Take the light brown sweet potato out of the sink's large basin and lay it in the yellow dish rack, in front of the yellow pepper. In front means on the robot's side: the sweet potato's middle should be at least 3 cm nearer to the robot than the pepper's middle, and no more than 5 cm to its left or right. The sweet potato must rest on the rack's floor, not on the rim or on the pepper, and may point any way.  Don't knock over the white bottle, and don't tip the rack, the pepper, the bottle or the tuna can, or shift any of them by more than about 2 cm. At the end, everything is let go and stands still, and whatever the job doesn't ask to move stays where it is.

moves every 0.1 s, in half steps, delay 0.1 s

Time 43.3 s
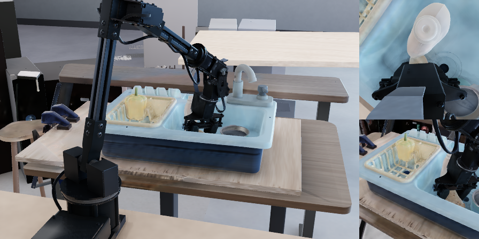C522 R510606472482598505414487450030

R500500500500500500471
R500500500500500500471
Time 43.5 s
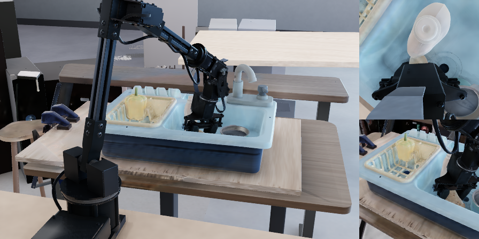C522 R510606472482598505414487450030

R510470497
R521442493
R522410490
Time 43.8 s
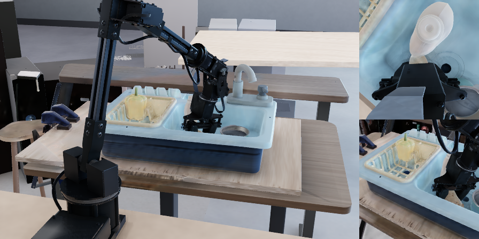C522 R510603471479598502415483450030

R525382496504502495490
R495382503504502495490
